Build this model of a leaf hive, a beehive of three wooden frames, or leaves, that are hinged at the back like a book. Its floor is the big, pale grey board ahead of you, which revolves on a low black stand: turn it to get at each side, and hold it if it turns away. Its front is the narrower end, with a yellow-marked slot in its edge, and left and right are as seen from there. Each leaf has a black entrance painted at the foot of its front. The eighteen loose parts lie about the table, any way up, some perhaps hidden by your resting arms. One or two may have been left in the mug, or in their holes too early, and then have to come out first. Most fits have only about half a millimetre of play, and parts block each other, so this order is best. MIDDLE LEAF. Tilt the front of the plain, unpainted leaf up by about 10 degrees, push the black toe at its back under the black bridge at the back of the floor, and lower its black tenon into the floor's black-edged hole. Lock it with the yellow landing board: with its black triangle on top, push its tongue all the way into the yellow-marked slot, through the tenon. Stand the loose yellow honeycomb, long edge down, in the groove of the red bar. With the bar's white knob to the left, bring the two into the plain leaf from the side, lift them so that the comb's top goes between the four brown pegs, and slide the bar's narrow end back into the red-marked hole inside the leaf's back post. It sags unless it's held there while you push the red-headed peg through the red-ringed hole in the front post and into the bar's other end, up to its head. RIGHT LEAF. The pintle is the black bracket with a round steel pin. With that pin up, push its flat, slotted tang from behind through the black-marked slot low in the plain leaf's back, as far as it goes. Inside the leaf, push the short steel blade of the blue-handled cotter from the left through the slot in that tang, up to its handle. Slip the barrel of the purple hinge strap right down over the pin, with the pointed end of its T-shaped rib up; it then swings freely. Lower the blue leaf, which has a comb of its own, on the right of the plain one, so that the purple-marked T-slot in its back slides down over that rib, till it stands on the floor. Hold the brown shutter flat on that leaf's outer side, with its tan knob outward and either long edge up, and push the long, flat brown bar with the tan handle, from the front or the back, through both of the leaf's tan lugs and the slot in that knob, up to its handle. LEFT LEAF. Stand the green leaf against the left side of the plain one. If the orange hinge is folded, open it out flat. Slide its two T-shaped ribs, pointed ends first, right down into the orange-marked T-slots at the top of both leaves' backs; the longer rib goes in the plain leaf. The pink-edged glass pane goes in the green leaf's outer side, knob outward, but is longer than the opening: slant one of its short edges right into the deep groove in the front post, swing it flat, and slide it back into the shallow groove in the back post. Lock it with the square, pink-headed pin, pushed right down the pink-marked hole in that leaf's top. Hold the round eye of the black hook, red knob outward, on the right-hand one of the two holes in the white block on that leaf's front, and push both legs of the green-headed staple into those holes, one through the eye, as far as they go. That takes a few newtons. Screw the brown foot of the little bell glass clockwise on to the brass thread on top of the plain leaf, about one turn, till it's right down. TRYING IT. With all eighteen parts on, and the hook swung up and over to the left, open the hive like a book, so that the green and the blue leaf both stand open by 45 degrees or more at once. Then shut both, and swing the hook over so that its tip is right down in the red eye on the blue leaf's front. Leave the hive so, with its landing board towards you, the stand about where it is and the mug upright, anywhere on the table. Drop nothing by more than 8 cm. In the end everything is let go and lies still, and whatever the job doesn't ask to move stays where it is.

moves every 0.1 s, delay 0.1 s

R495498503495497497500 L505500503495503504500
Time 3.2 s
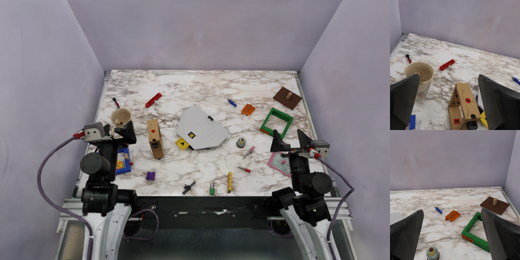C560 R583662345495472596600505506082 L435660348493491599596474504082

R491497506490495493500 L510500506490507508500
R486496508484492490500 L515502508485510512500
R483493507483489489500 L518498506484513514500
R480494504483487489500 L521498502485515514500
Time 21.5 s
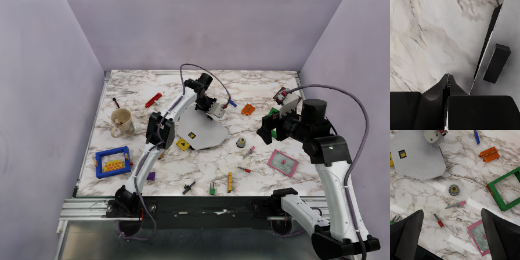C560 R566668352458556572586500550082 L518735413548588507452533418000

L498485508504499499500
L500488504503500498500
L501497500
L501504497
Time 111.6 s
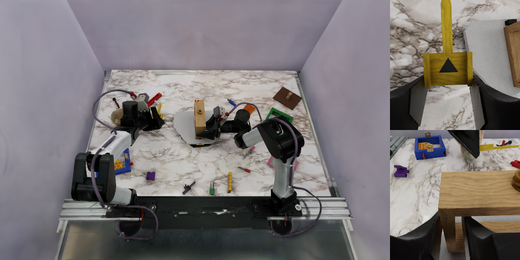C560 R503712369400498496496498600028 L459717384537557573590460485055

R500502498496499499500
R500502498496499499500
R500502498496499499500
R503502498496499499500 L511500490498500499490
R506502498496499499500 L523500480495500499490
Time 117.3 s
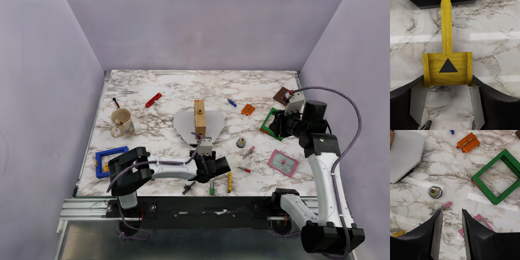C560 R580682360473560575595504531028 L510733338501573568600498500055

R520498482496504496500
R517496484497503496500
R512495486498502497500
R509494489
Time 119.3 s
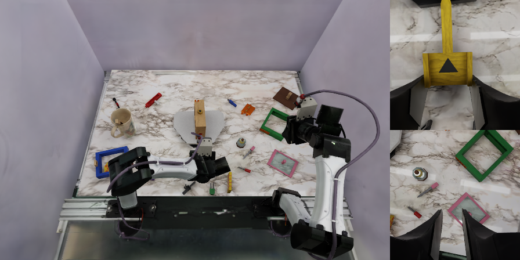C560 R590681353482567572597500524028 L510733338501573568600499500055

hold
R492508508500493501532
R483515516500486501532
R475522522501479502523
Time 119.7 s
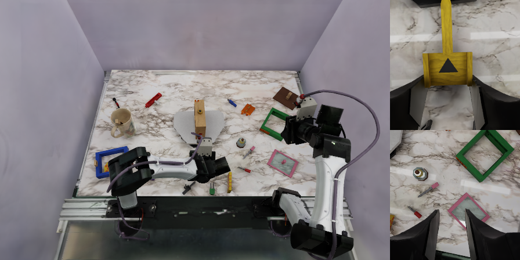C560 R588680353480566572596500527058 L510733338501573568600499500055

R469528525501475502500
R467533524501474503500
R466530523503474503500
R464528519505474504500
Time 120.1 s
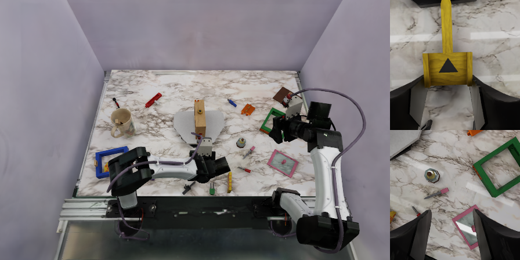C560 R580690359461568563587504549059 L510733338501573568600499500055

R463526516506474504500
R461526513507473505500
R461528511506473505500
R460530507506473506500
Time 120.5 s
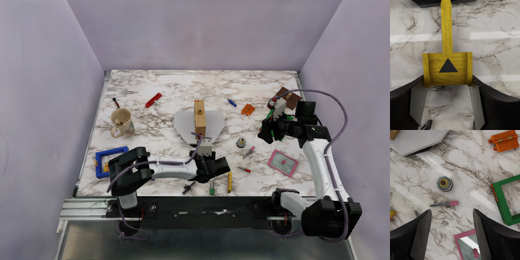C560 R569697363444564553572505569059 L510733338501573568600499500055

R460529503506473506500
R459529498507474507500
R459528495507474508500
R459528491507474509500
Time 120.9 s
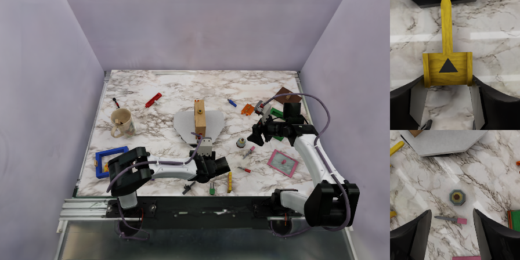C560 R558705363429559540553506585059 L510733338501573568600499500055

R460527488506474509500
R461527484506474510500
R461526480506474511500
R464524477506475511500
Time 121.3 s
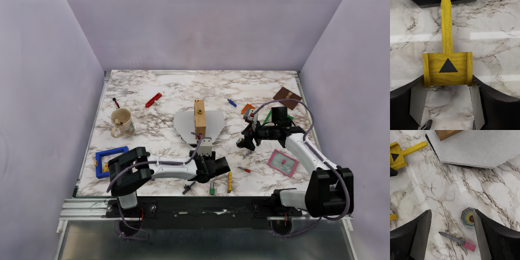C560 R547713359418551524531505595059 L510733338501573568600499500055

R469521476506478511500
R474517478505481510500
R482511483503487508500
R485509484502489507500
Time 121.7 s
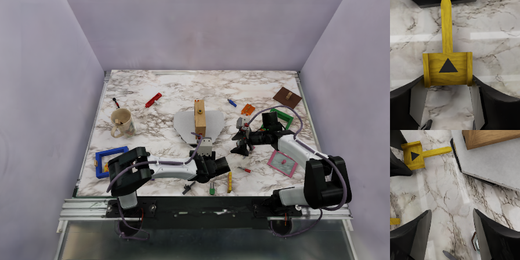C560 R540718355411544511513502599059 L510733338501573568600499500055

R487510483501490506500
R488512480500490506500
R489513480498491505500
R490512481498492505500
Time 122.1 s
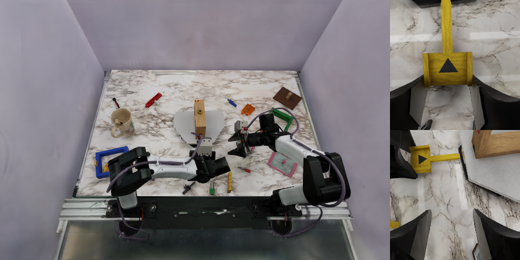C560 R537719353409540506506499600059 L510733338501573568600499500055

R490511482498492505500
R491511481498492504500
R492511481497493504500
R494510483497494503500
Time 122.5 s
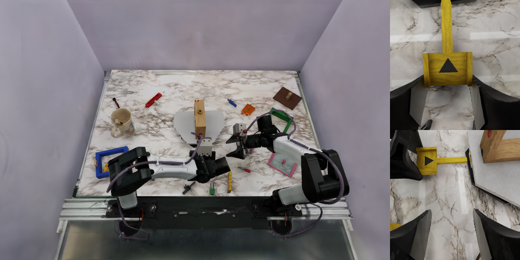C560 R535720351407538502501497600059 L510733338501573568600499500055

R496509485497495503500
R497508486496496502500
R497508487496497502500
R497507487496498502500
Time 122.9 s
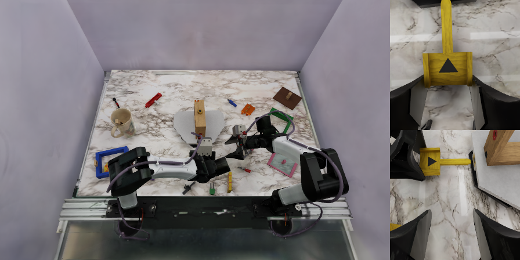C560 R535720351407537501499496600059 L510733338501573568600499500055

R498507487496498502500
R498507488495498501500
R499503493497499501500
R499501496
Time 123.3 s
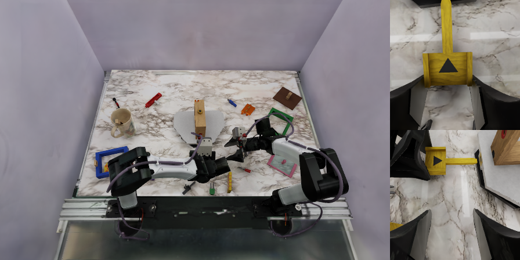C560 R534722348407535498497499600059 L510733338501573568600499500055

R500501498
hold
hold
hold
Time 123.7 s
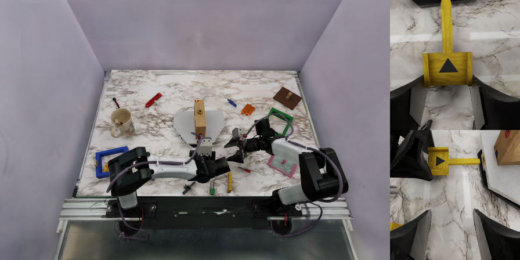C560 R534722347406535497497500600059 L510733338501573568600499500055

L498500502
L497499503
L497499503
L499498502
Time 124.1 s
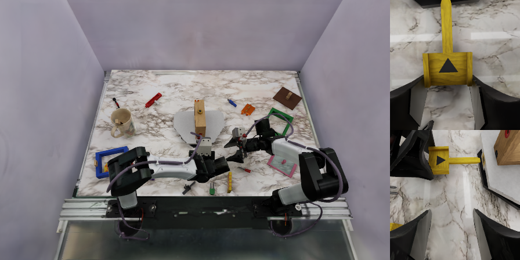C560 R534722347406535498497500600059 L509733338500573568600499501055

L501498501
L502499500
L502500500
L502500500
L502500500
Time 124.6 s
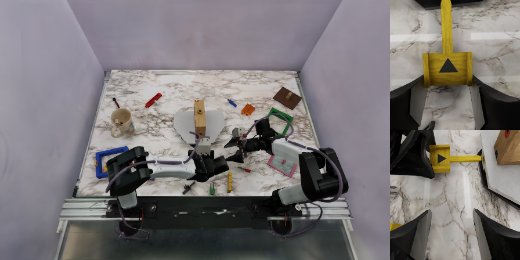C560 R534722347406535498497500600059 L509733339500573568600499501055

L502500500
L502500500
hold
hold
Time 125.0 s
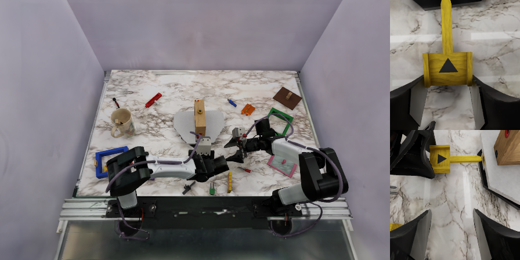C560 R534722347406535498497500600059 L509733339501573568600499500055

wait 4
L501501500500499501490
L501502499500498502490
L502502499
L501501500
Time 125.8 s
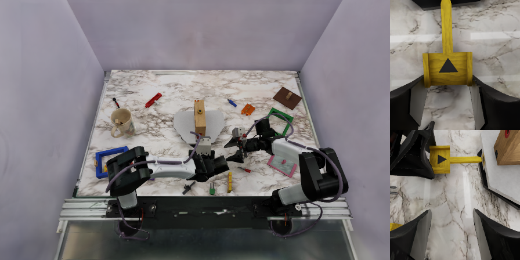C560 R534722347406535498497500600059 L509733339500574568600499500055

L502501501
L503501502
L503501502
L503501502
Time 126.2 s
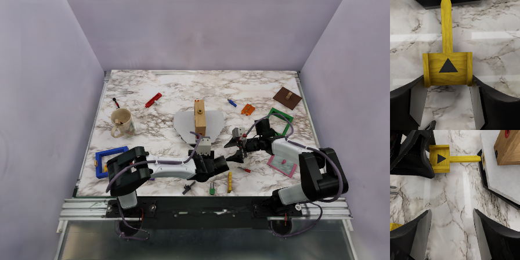C560 R534722347406535498497500600059 L509733339500574567600500501055

hold
hold
hold
hold
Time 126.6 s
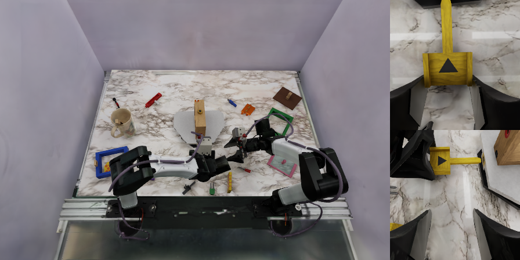C560 R534722347406535498497500600059 L509733339498574567600500502055

hold
hold
L501497501
L501496500
L501496500
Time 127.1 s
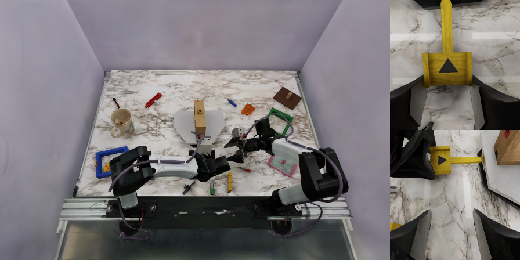C560 R534722347406535498497500600059 L510733339498574568600500503055

L500498500
L500499499
hold
L500500500
L499500502
L499501503
L499501505
L499501506
L499501506
L500501507
L500501508
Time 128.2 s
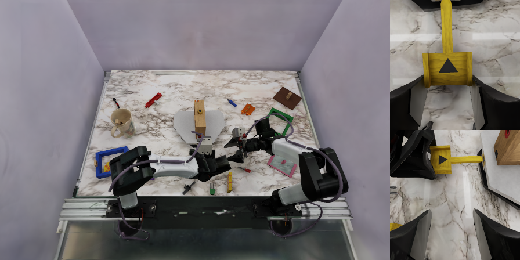C560 R534722347406535498497500600059 L510732339498573568600500503055

L499501510
L500501511
L500501511
L501501513
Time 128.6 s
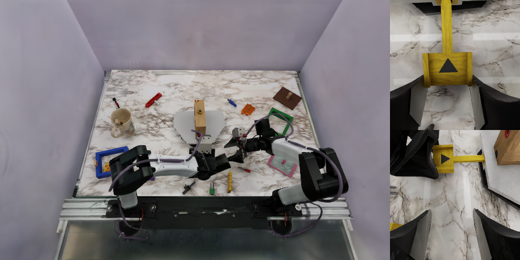C560 R534722347406535498497500600059 L509733341498574568600501502055

L501500515
L501500515
L500500516501500499490
L500499516
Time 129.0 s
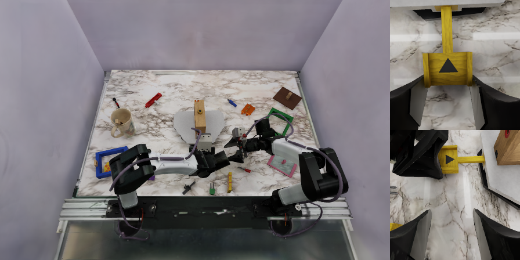C560 R534722347406535498497500600059 L509733343498574567600501502055

L500499515
L500499515
L500499516
L500498515
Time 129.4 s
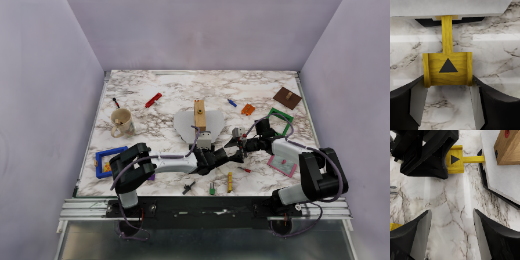C560 R534722347406535498497500600059 L509733346498574568600500502055

L500498515
L500499515
L500499515
L500498516
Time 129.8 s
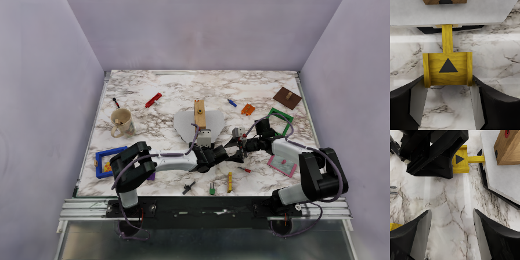C560 R534722347406535498497500600059 L509733348498574568600501502055

L500498516
L500498515
L500498517
L500498519
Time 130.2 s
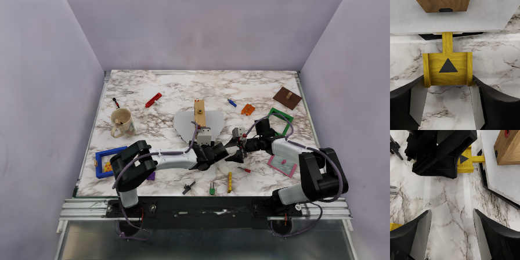C560 R534722347406535498497500600059 L509733349498574567600501502055

L500500500500500500490
L500500500
hold
L498500502
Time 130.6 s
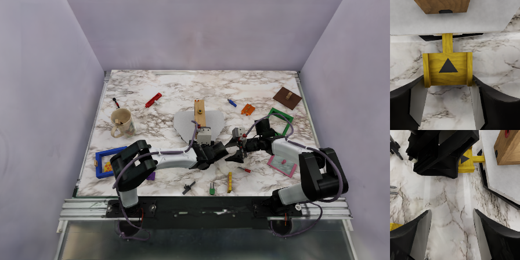C560 R534722347406535498497500600059 L509733350498574567600501502055

L498500505501499500509
L498500508
L498500510
L499500511
L500499514
L500499516502500499500
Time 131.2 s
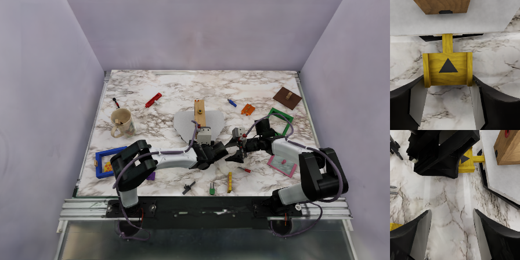C560 R534722347406535498497500600059 L509733350498574567600501502056

L500499517
L500499516
L500499517
L500499517502500499500
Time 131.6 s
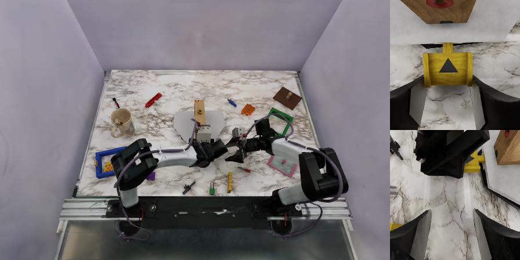C560 R534722347406535498497500600059 L508733353498574568600501502056

L500499513
L500499510
L500499509
L500499509
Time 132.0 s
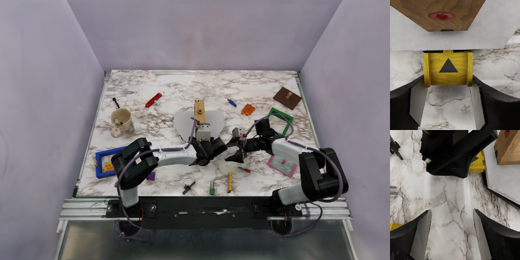C560 R534722347406535498497500600059 L508733354497573568600501502056

L501499509
L500500500500500500500
hold
hold
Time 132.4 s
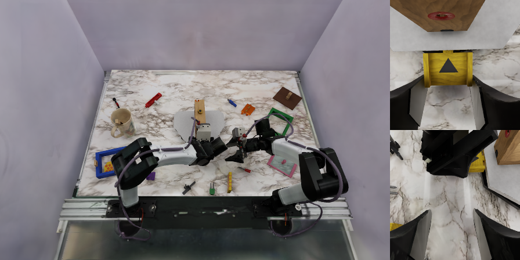C560 R534722347406535498497500600059 L508733354497573568600501502056

hold
L500500501500500500514
L500500501500500500508
L500500500500500500505
hold
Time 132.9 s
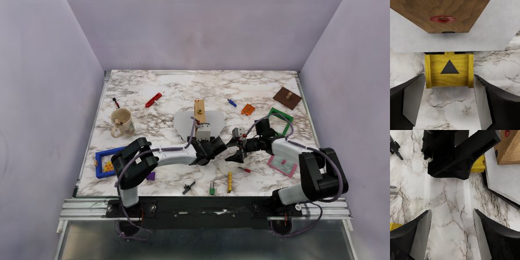C560 R534722347406535498497500600059 L508733355497573568600502503064

L502501498
L502500498
L502500498
L502500498503501500500
L501499499506500500500
L500499500508500500500
L499501497509500501500
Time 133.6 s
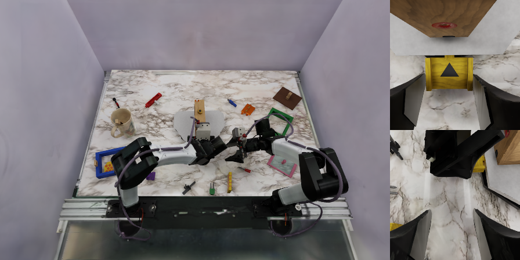C560 R534722347406535498497500600059 L509732357497570571600500504064

L496503495510501502500
L494503494510500502500
L494503495508500502500
L495501497505500501500
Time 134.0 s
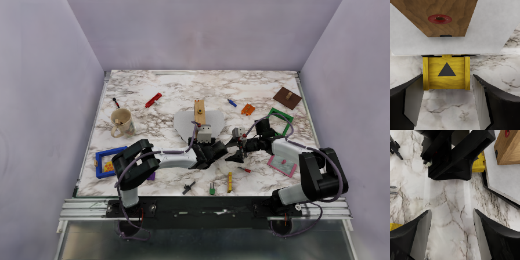C560 R534722347406535498497500600059 L509732356497564577600501503064

L496500497503500501500
L495502496
L494503495
L495503495
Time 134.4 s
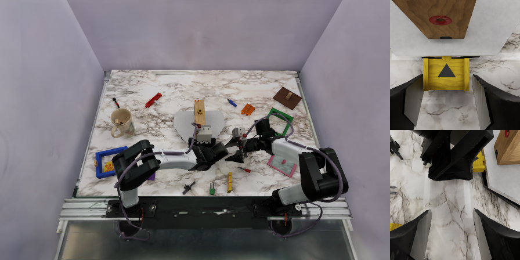C560 R534722347406535498497500600059 L509732356496562578600502504064

L497501496
L499498498
L500497500
L501497500
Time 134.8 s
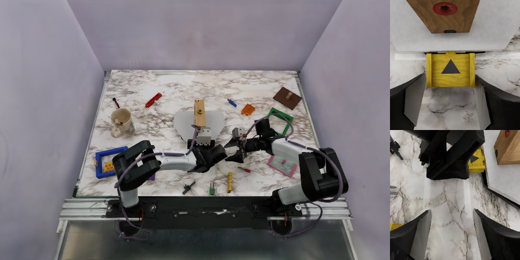C560 R534722347406535498497500600059 L508733355495562578600503503064

L501497500
L501497500
L501497500
L501498500
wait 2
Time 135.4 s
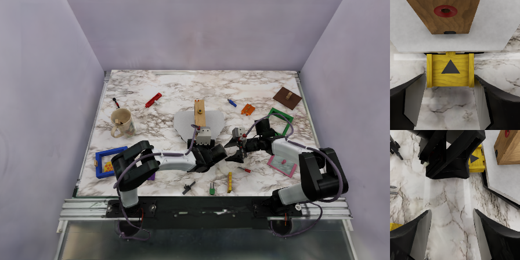C560 R534722347406535498497500600059 L508733355496562579600502503064

hold
L501500500
L503500500
L502500500500500500460
L502500500500500500460
L501500501500500500460
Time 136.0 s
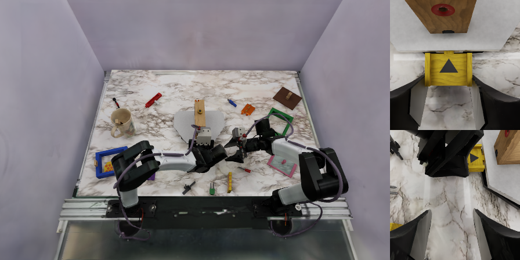C560 R534722347406535498497500600059 L508733355496562579600502503055

L502500501500500500460
L502500501500500500460
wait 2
L501500502
L501500504
L501500505
L501500506
L501500507
L501500509
L502500508
L503500507
L503500507
L503500507
L503500507
L503500507
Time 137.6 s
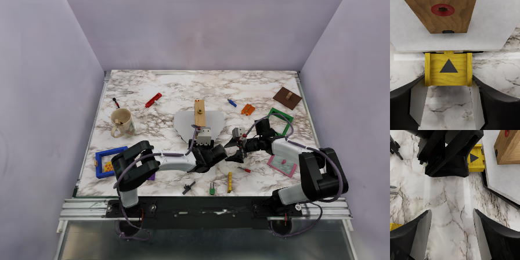C560 R534722347406535498497500600059 L508733355496562579600503503055

L500500500
L500500500500500500490
hold
hold
L500500501499500500508
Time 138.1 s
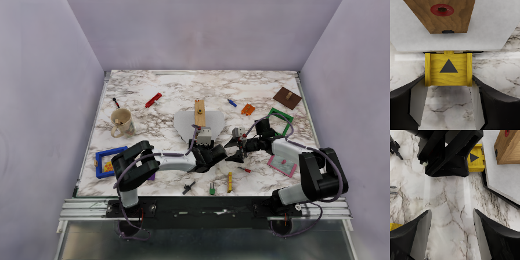C560 R534722347406535498497500600059 L508733355496562579600503502055

L500499502
L500499502
L500498503498500500500
L500498504
L500498504
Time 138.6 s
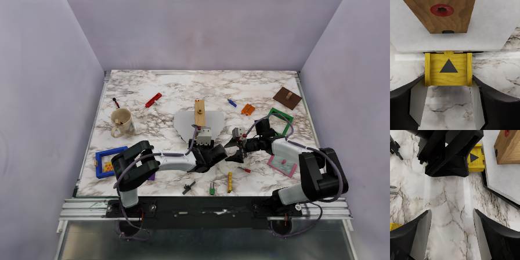C560 R534722347406535498497500600059 L508732355496562578600503502056

L500498505
L500498506
L500499507
L500499508
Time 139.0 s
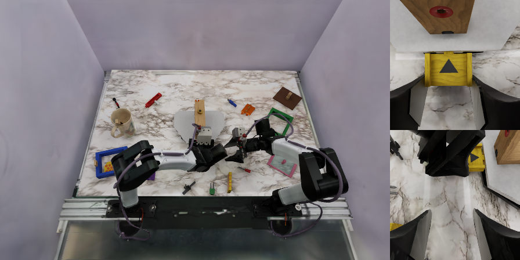C560 R534722347406535498497500600059 L508732355496563578600504502056

L500499508
L500499509
L500499509
L500499508
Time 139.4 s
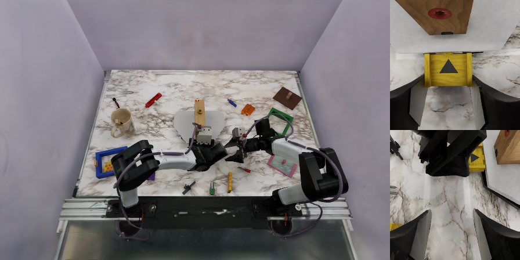C560 R534722347406535498497500600059 L508732355497564577600504501056

L500499508
L500499508
L500499508
L500499507
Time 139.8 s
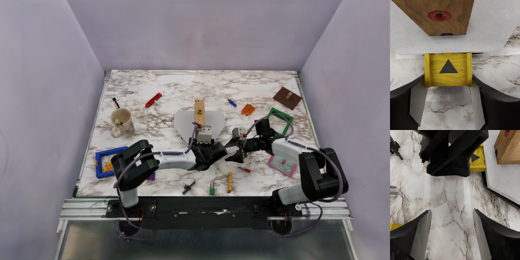C560 R534722347406535498497500600059 L508732356497564577600504501056

L500499506
L500499506
L500499506
L500499504501499499490
L500500502
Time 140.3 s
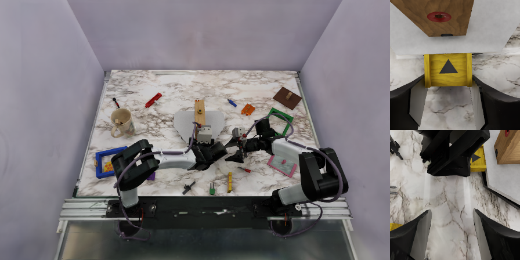C560 R534722347406535498497500600059 L508732356497564577600505500056

L500500502500499500517
L500500502500499500518
L500500502500499499515
L499503497
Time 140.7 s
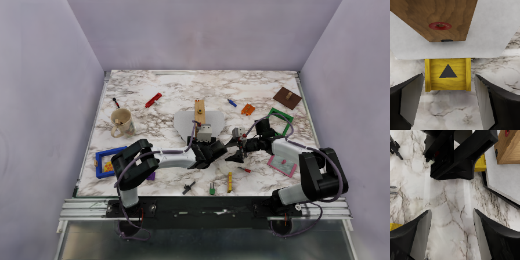C560 R534722347406535498497500600059 L508731358497563577600503502072

L498505494
L497505494
L497505495
R509493510498507496500 L496503493
R518486520497514493500 L496501490
